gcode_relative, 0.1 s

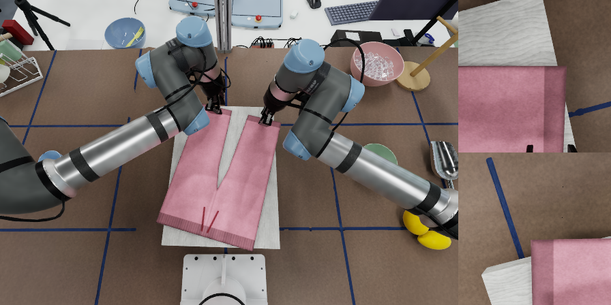R 570 -138 114, 4 16 -99, -96 29 1, 38. L 613 13 115, -5 -16 -99, 96 -28 0, 38. Camera 193 -18 797, 34 0 -94, -1 -100 0

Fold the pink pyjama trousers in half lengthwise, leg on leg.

T1 G91 G1 X0.9 Y0.1 Z-0.3 A0.0 B0.0 C0.0 S38.1
T2 G91 G1 X0.7 Y0.3 Z-0.5 A0.0 B0.0 C0.0 S37.8
